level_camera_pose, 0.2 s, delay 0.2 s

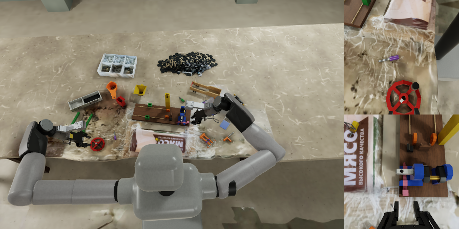R 114 1072 548, -49 87 8, 14 -1 99, 27. L -496 1078 417, 47 88 9, 17 1 -99, 40. Camera 1145, -1 88 48, 100 1 0
R528768387451587508514499599027 L376770354547588509517501401040

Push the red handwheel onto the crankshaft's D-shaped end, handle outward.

L379776355547588509516502401040
